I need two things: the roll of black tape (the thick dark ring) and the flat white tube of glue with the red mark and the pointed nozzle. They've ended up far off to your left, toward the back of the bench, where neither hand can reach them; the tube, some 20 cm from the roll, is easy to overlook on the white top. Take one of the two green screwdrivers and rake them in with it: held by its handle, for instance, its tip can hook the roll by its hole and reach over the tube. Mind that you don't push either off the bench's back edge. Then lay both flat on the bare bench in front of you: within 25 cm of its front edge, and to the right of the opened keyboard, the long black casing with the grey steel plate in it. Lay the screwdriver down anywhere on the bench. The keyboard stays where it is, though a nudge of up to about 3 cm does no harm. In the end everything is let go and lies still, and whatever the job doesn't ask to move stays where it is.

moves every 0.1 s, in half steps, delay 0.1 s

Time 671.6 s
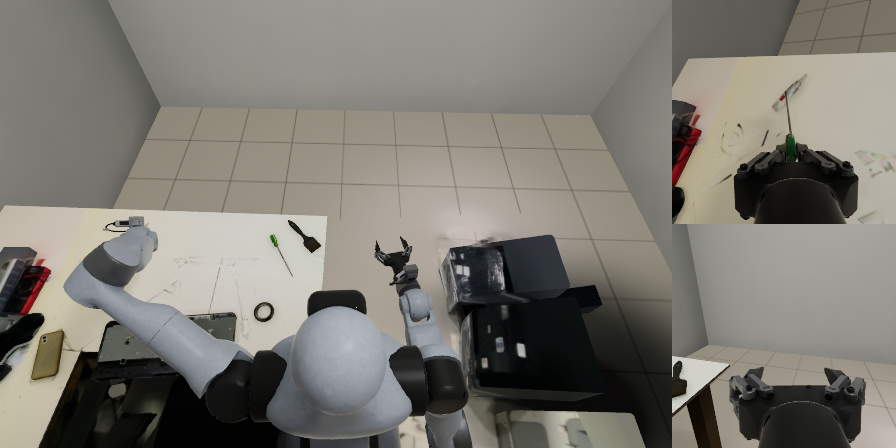C556 R544784428482523596598499518090e568784267 L314788414449578537586543528015e377663329

L550504483
L529474482
L509444480e493464452
L501454491e492478463
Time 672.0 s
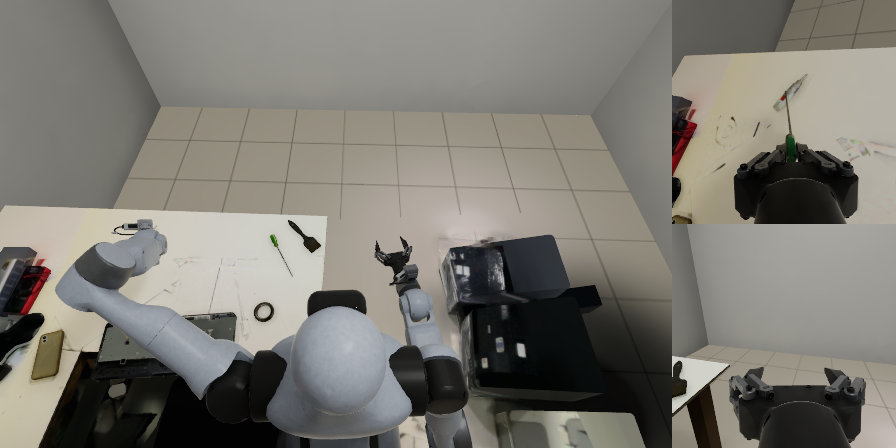C556 R544784428482523596598499518090e568784267 L321784410450579536586542528015e378659325

L501486498
L505504496
L502502497
hold
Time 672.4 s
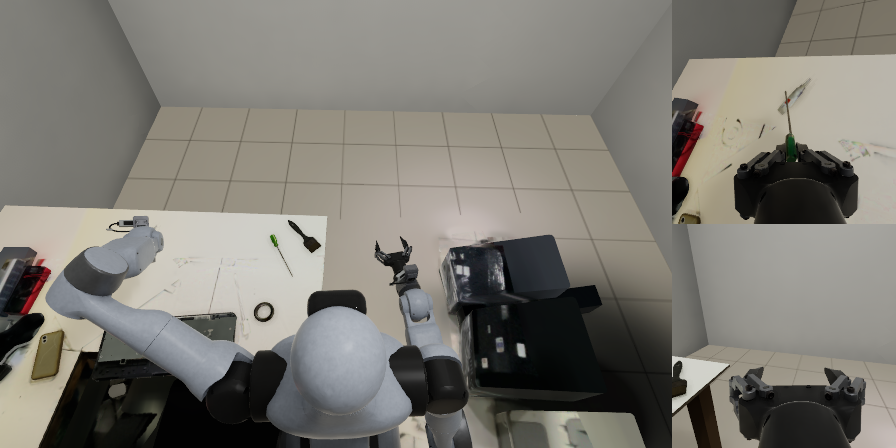C556 R544784428482523596598499518090e568784267 L321780409450579537586542528015e377657322

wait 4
L489502514
L476504530501502498490
L475516531
L477530523501502498490
L491536511
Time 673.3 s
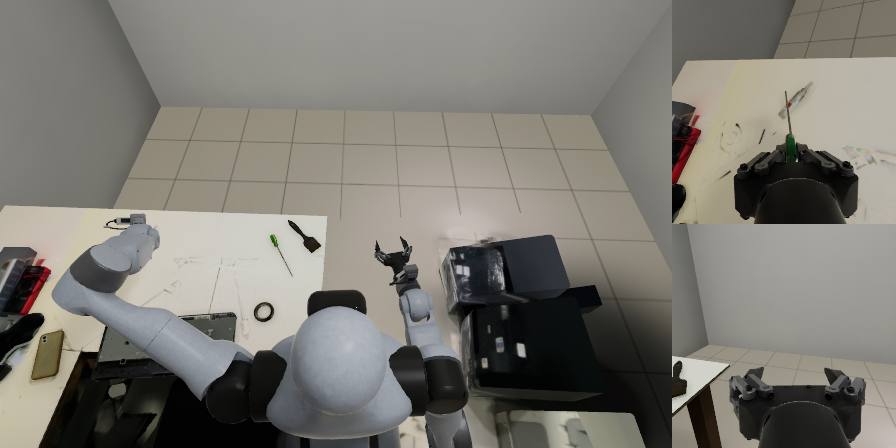C556 R544784428482523596598499518090e568784267 L317783413452579537587541527015e377660325

L494530506
L511516497
L520504489501500498490
L537498477504502493490
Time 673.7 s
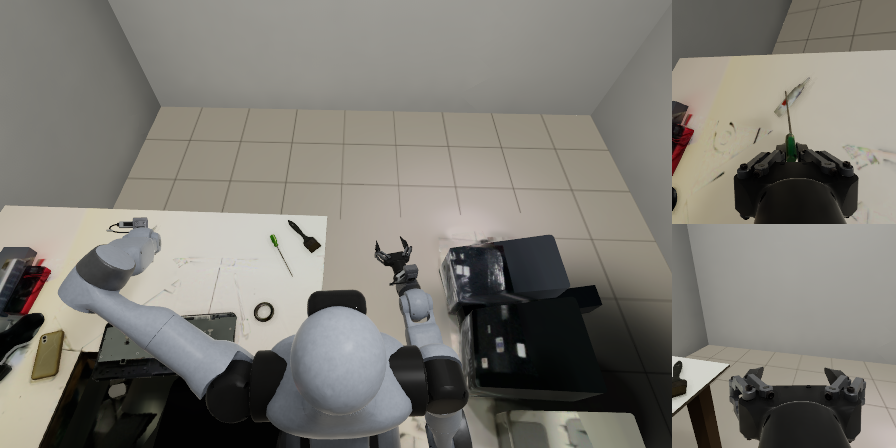C556 R544784428482523596598499518090e568784267 L318788413452580537588540526015e376663326

L544500465504502493490e480486451
L550502458502500492490
L558500460503500490490
L558498460503502490490
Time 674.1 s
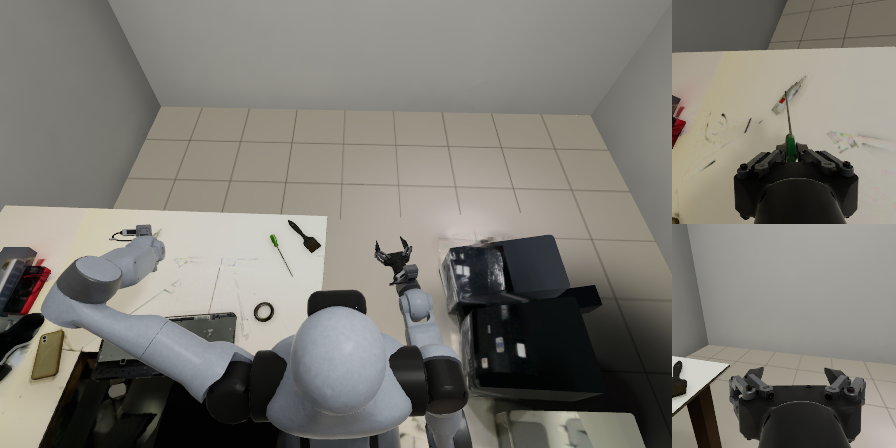C556 R544784428482523596598499518090e568784267 L326788407456581540590536527015e373660318

L558500457503502490490
L557500459503502490490
L558502460503502490490
L559500463503502490490
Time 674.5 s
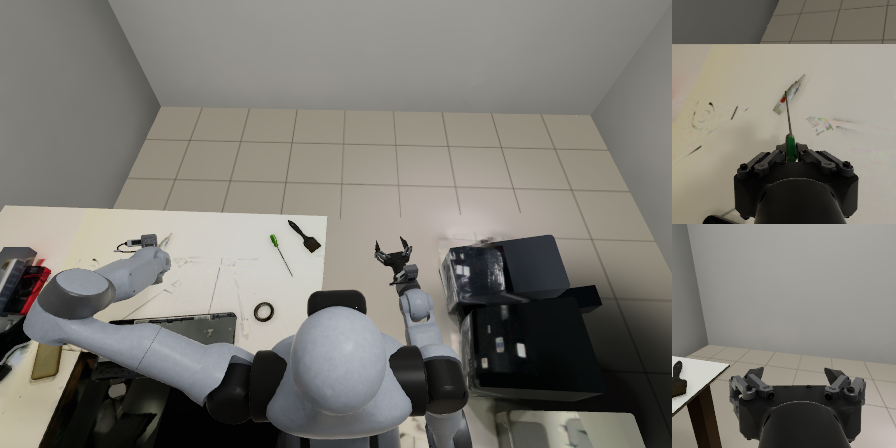C556 R544784428482523596598499518090e568784267 L337787399462582542592529527015e372656309

L561500464503500490490
L561498467503500490490e496490463
L561498467503502490490e497490466
L560500468503502490490
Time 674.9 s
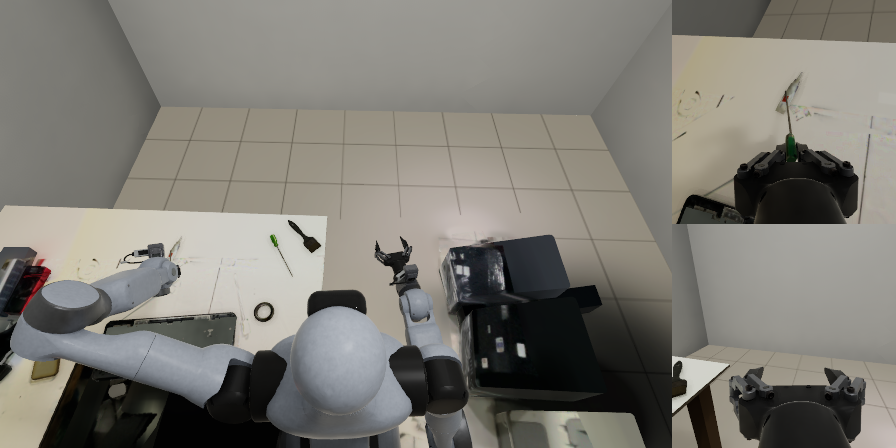C556 R544784428482523596598499518090e568784267 L349787391467583545594522527015e372653302

L560500466501502491490
L536498479
L527498486502500497490
L530498485503500495490
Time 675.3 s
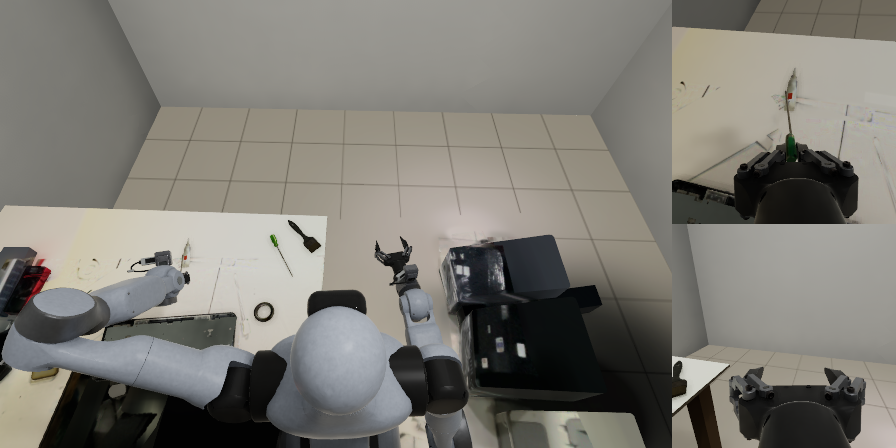C556 R544784428482523596598499518090e568784267 L359787386472584546595517526015e373650297

L518466490
L492432502
L485446510
L491482504
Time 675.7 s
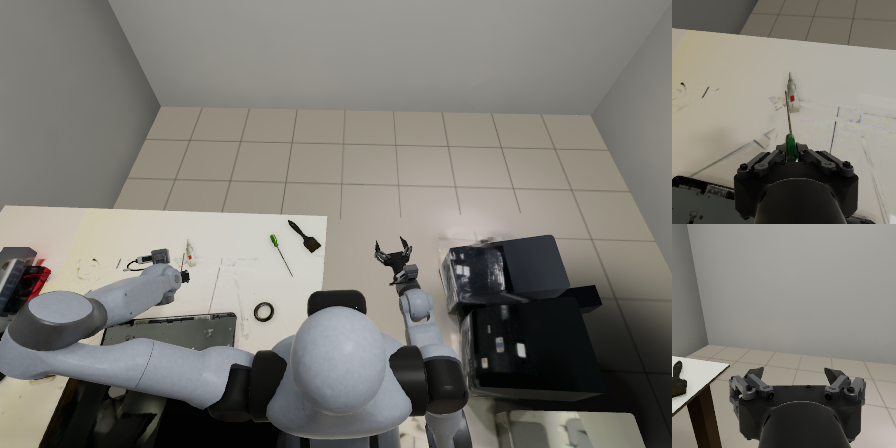C556 R544784428482523596598499518090e568784267 L361780385474585547596515526015e376645294

hold
hold
hold
L487514506511500502490
L474528513521500503490
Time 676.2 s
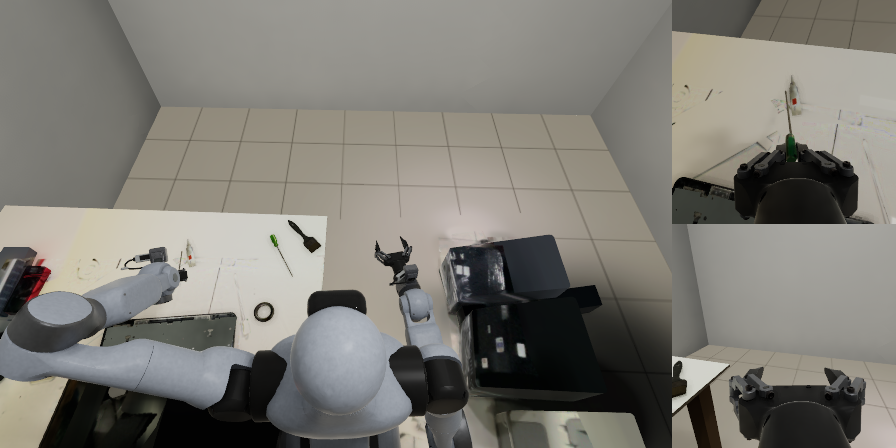C556 R544784428482523596598499518090e568784267 L360779386474583548595515526015e376646293

L469550509525500501490
L466556515528502500490
L460558513528500500490
L458556517527500502490
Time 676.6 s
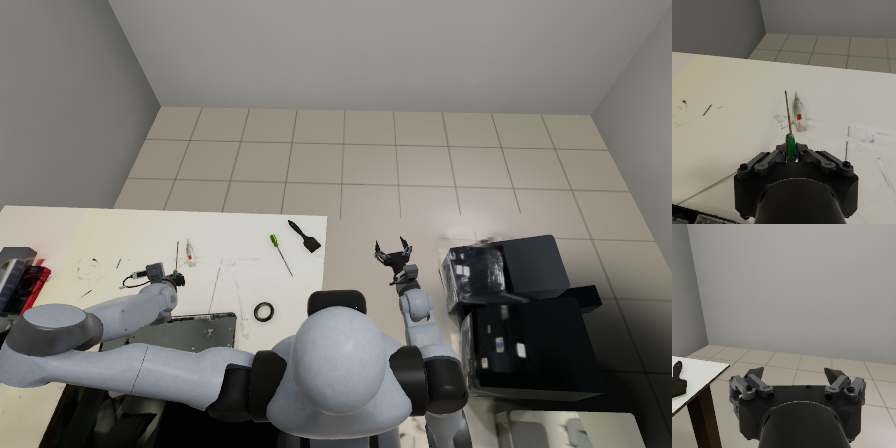C556 R544784428482523596598499518090e568784267 L354787391473571565596511527015e368657292

L460556521525500501490
L459556522525500501490
L459554527525500501490
L460552528525500501490
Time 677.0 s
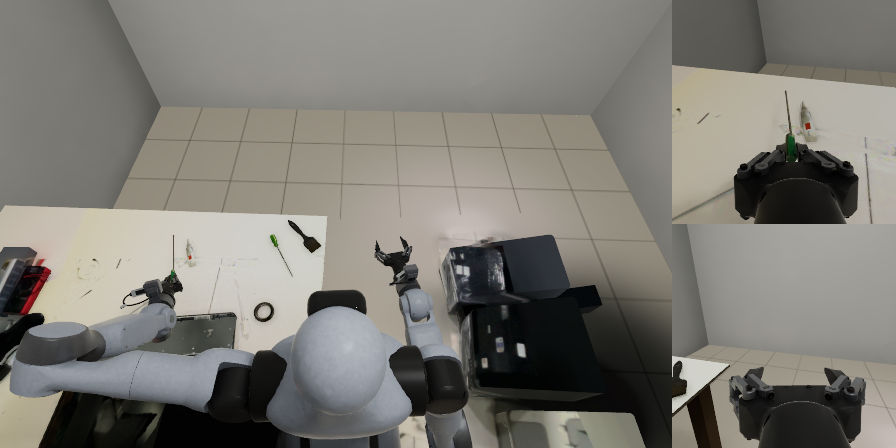C556 R544784428482523596598499518090e568784267 L346798396474557578596506527015e360675291

L473526519515500502490
L477528512511498502490
L482528522513500501490
L481540512510500499490
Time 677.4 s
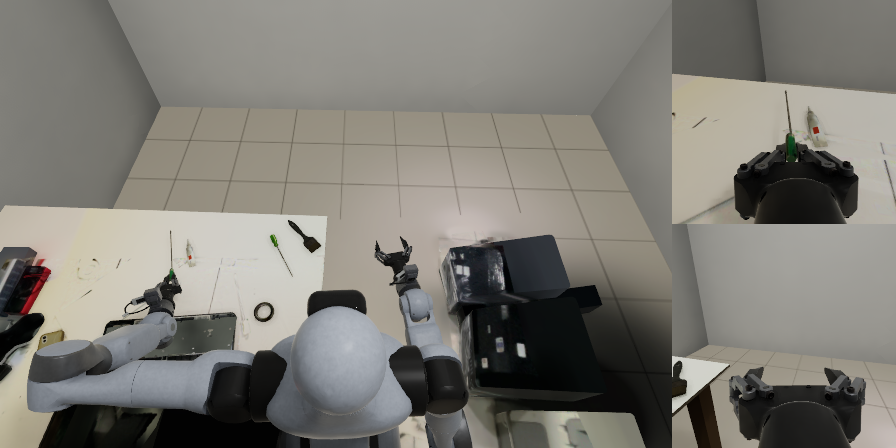C556 R544784428482523596598499518090e568784267 L342805400474547584596504527015e357692287

L485516510506500501490
L489512507
L495514509504498500490
L495518504
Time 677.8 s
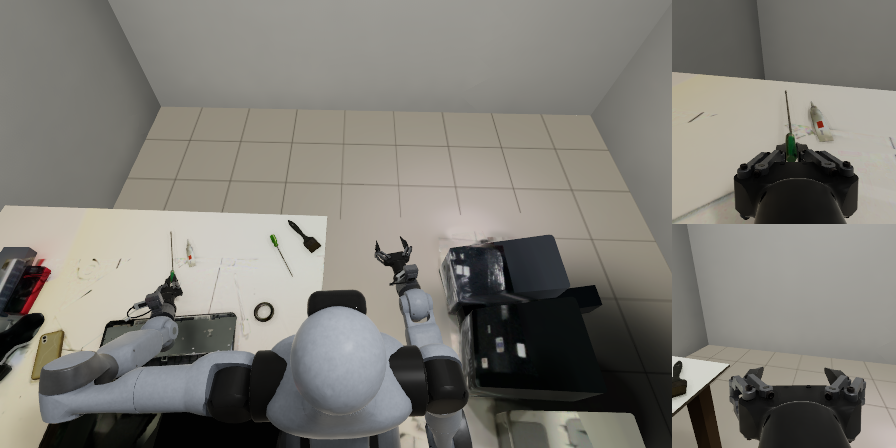C556 R544784428482523596598499518090e568784267 L340811402474544586596503527015e356702284

L494512503
L492508505
L495508504
L497508505502500501490
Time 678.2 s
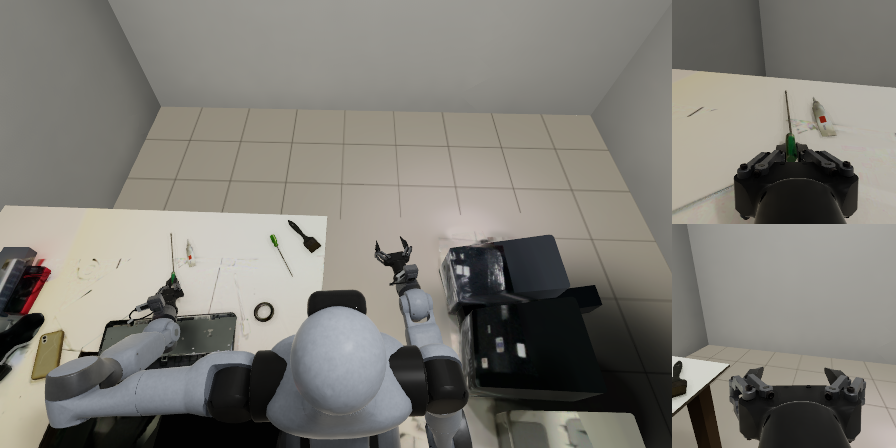C556 R544784428482523596598499518090e568784267 L340814402474543586596503528015e357708282

L497508505
L497508505
L498502503
hold
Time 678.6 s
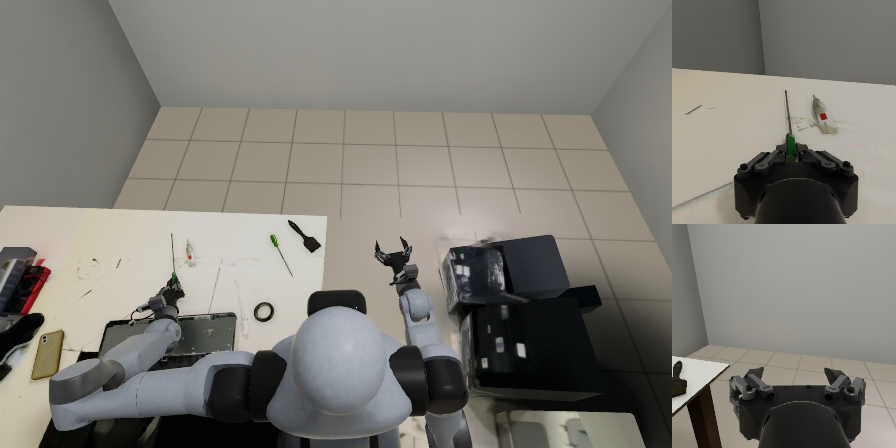C556 R544784428482523596598499518090e568784267 L339816403474543586596503528015e357711281

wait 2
L497500501503500499518
L497500501503500499518
L498500499500500500515
hold
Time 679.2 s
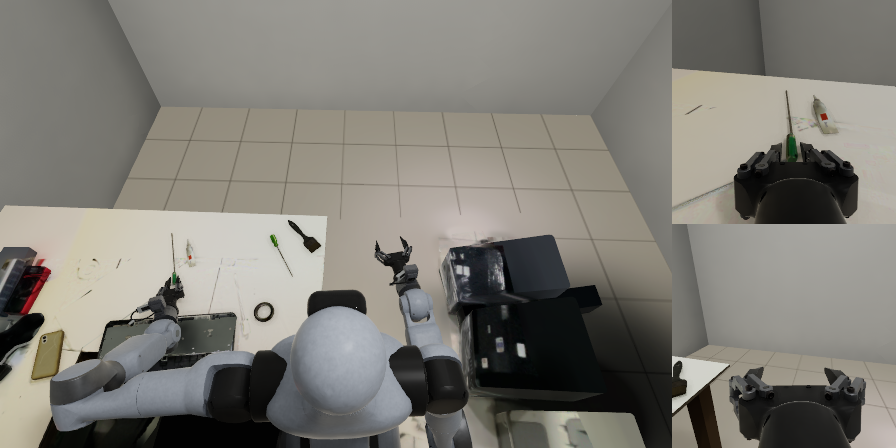C556 R544784428482523596598499518090e568784267 L339816403474542587596502528029e357711281

hold
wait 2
L502472501
L503442502
L523446516497500501510
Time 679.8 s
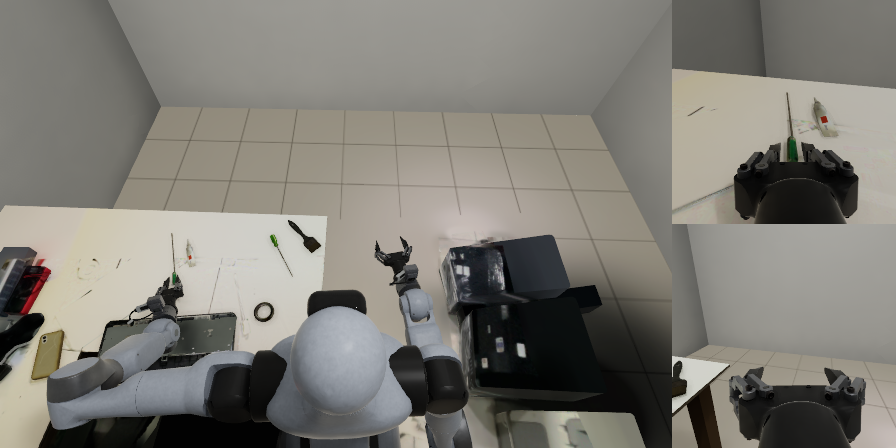C556 R544784428482523596598499518090e568784267 L339812403473542587596502528031e357708282

L544472524494498499510
L553486529493498496512
L543488530497498498507
L534490525498498499500
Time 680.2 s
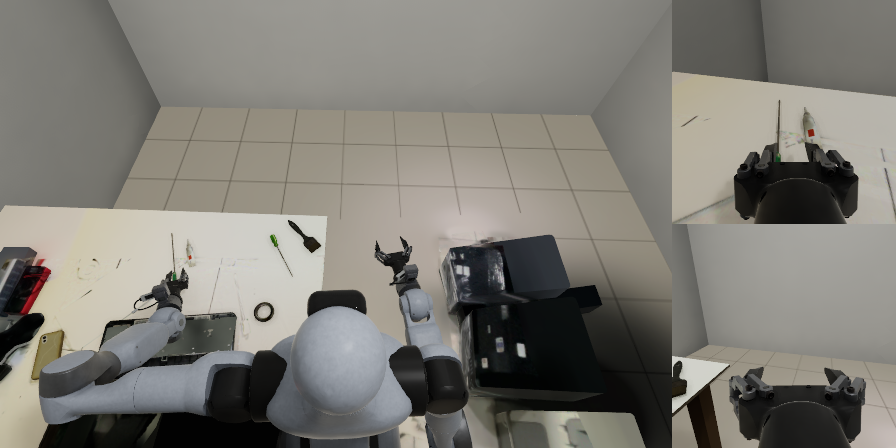C556 R544784428482523596598499518090e568784267 L345807407472546584595503530044e356703284

L521496515
L517492515498500499506
L516496512498498499506
L518492513498498499500
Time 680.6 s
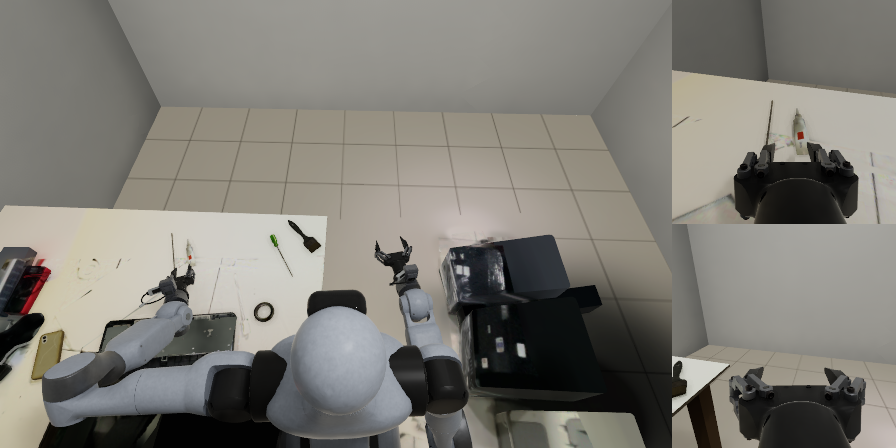C556 R544784428482523596598499518090e568784267 L350806409471548583595503531049e357706283

L516498509
L512494512
L511496509
L511496509
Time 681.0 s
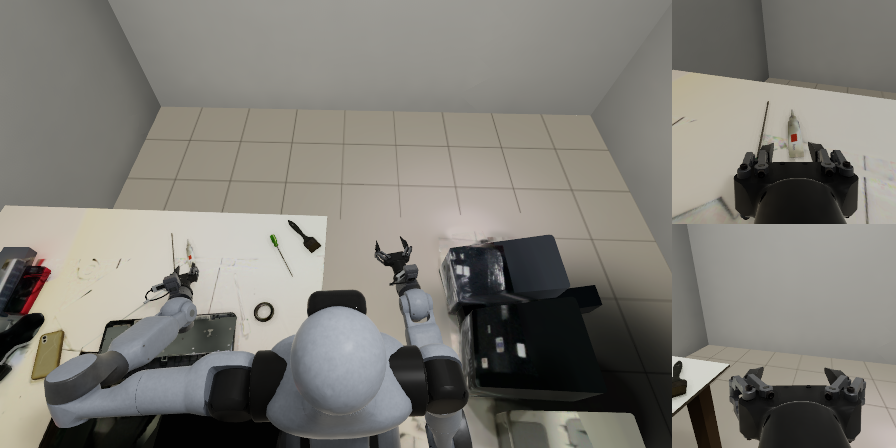C556 R544784428482523596598499518090e568784267 L352806411471549582595503532052e357708283

L511496509498500499500
L509498505
L504494505
hold
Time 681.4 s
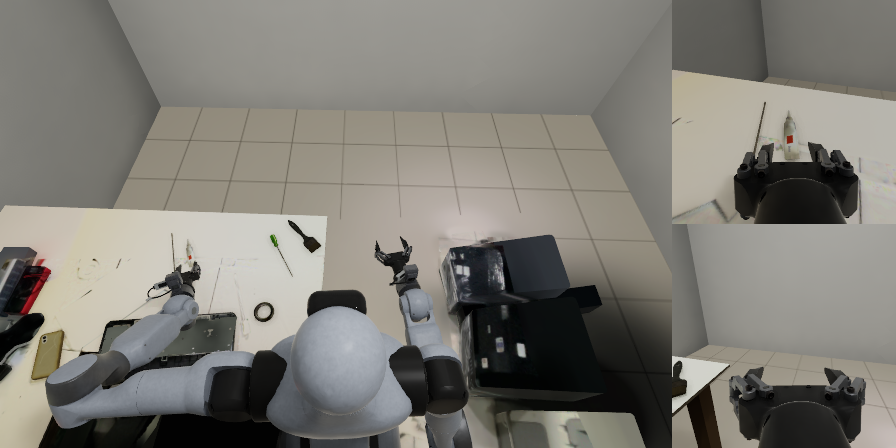C556 R544784428482523596598499518090e568784267 L354806412471550581595503532052e357711283

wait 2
L492506530
L482514554500498500500
L473512561
L479504539
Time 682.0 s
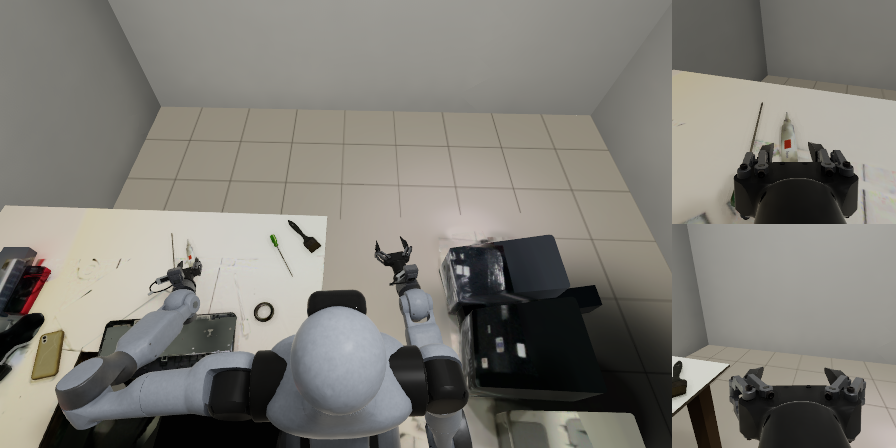C556 R544784428482523596598499518090e568784267 L353808419471551581595503532052e359719283

L484512528
L489522523
L491526520
L491520516
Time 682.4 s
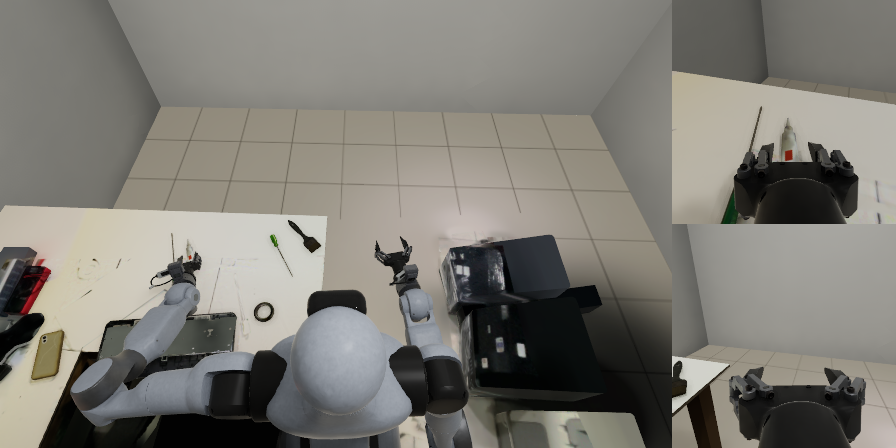C556 R544784428482523596598499518090e568784267 L350811425470550581594503533052e361728285

L492516514
L494516510
L493512508
L496512507
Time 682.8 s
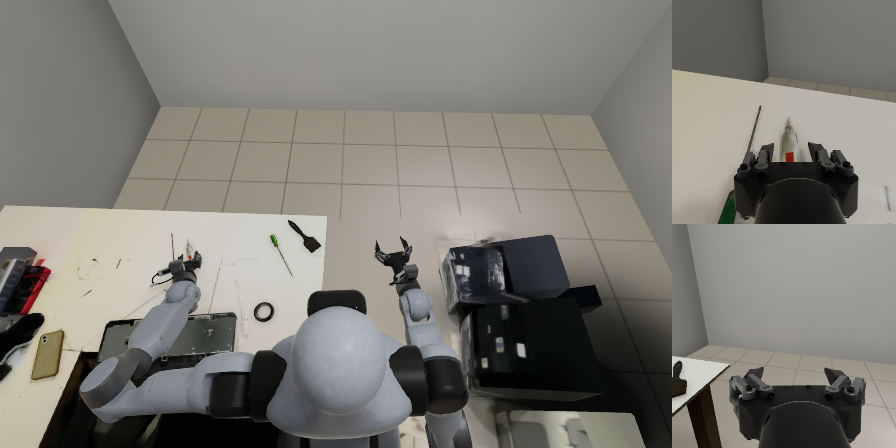C556 R544784428482523596598499518090e568784267 L349814428470550581594503533052e363733287

L496510507e508520502
L497512505
L494510506
L496506502500498500460
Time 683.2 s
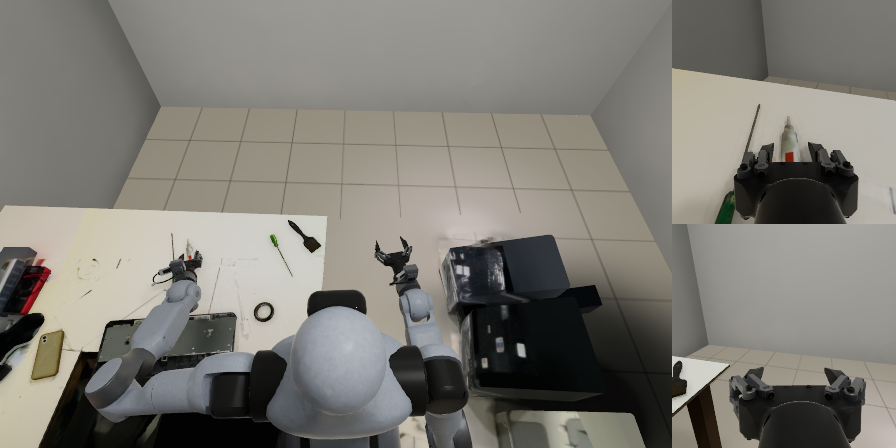C556 R544784428482523596598499518090e568784267 L349815429470550581594503533052e364735287

L499502502500500500460
L500502500500500500460
L498502499500500500477
L498502499499500502477
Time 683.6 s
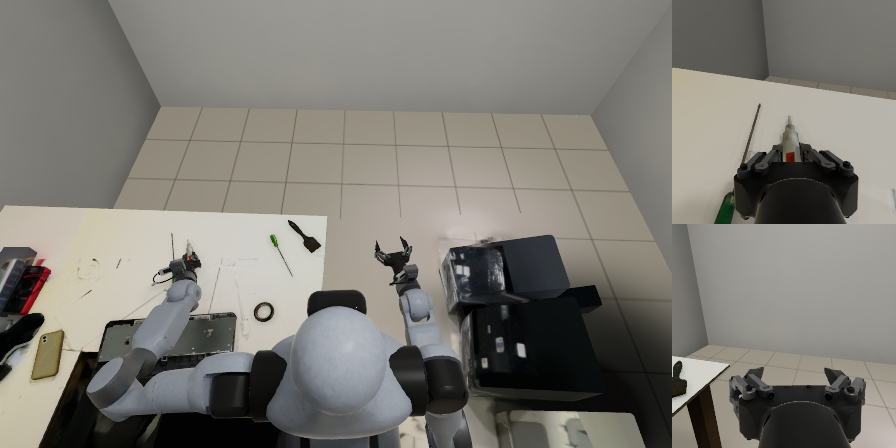C556 R544784428482523596598499518090e568784267 L348816429470550581594503533023e364736288

L498502499499500502477
hold
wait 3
L511474493
L523446485
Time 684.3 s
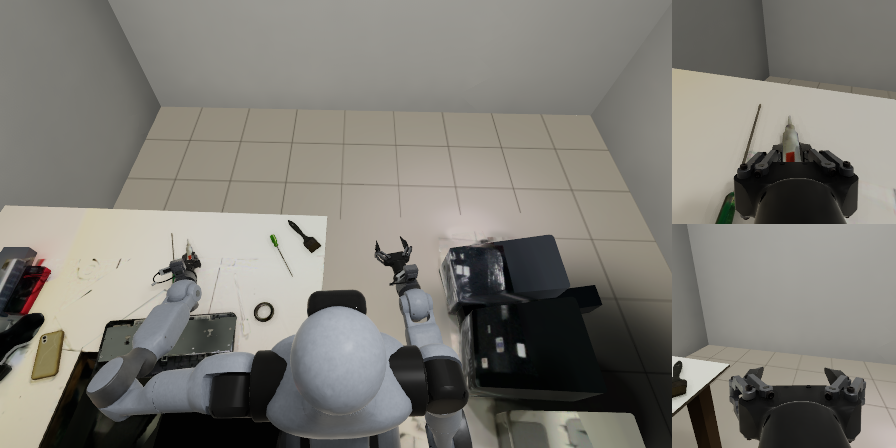C556 R544784428482523596598499518090e568784267 L348815429469550581594504534023e364735287

L538434483503506499490
L547442479503510499490
L555464470500512500490
L561472467500516500490
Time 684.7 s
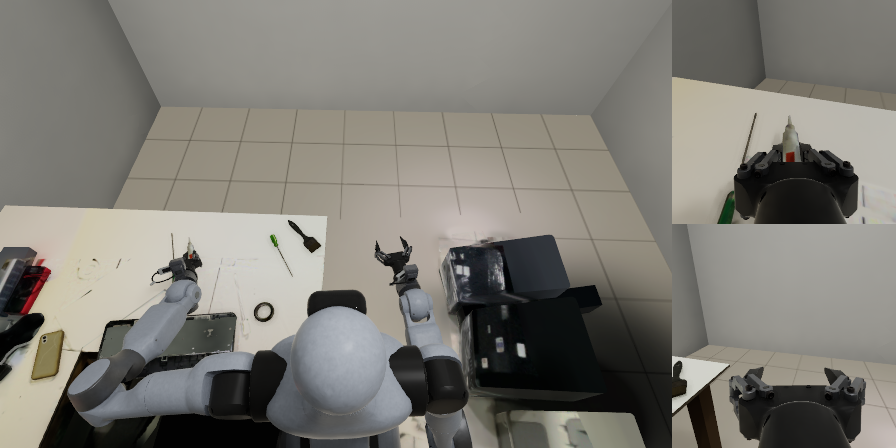C556 R544784428482523596598499518090e568784267 L355805425472550582595503530023e360724284

L564488463500518500490
L564494463500518500490e493454489
L567502461498518499490e493458491
L566500462500518500490
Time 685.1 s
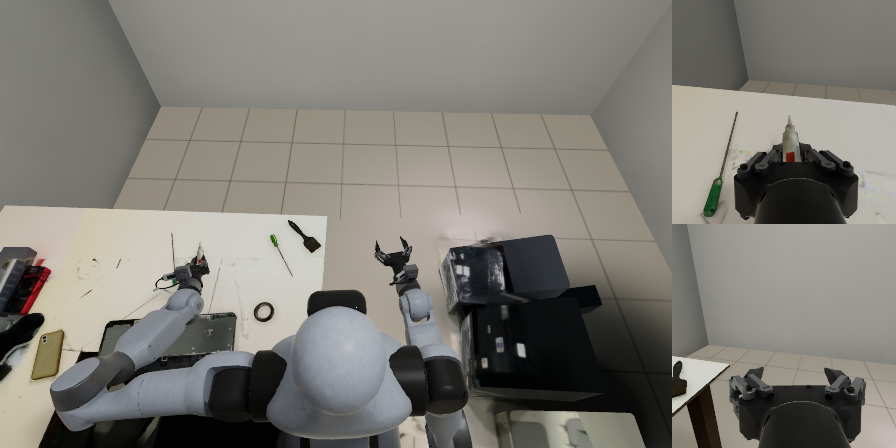C556 R544784428482523596598499518090e568784267 L367803417482550585598503519023e358713282

L564498463500518500490
L566502460498518499490
L566504460498518499490
L567504458498518499490
